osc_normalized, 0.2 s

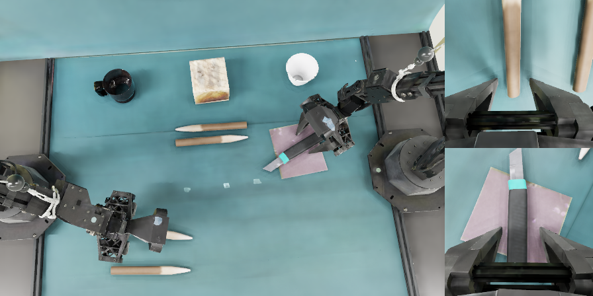R 93 -227 19, -26 52 -82, 88 47 2, 51. L -93 228 14, 0 0 -100, -98 20 0, 45. Camera -184 -9 965, 28 -1 -96, -7 -100 -1

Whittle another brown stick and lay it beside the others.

[0.004, 0.001, 0.002, 0.000, 0.000, 0.000, -0.61, 0.000, 0.000, 0.000, 0.000, 0.000, 0.000, -0.45]
